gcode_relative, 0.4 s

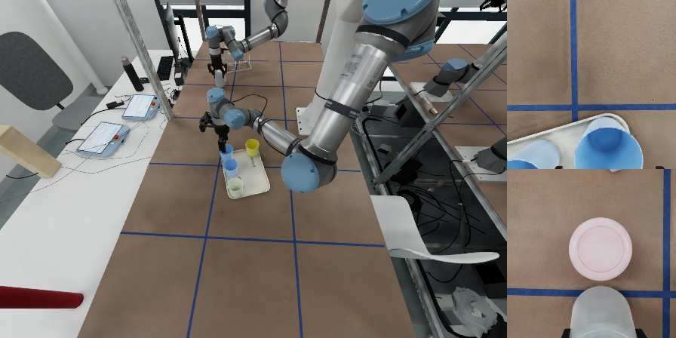R 695 -384 84, -1 -1 -100, -100 1 1, 64. L 560 343 117, 0 0 -100, -2 -100 0, 87. Camera 377 1052 914, 3 -58 -82, -100 -4 -1

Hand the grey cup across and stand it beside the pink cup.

T1 G91 G1 X0.6 Y-0.7 Z-8.5 A0.0 B0.0 C0.0 S24.3
T2 G91 G1 X-0.3 Y-1.4 Z-21.9 A0.0 B0.0 C0.0 S87.8
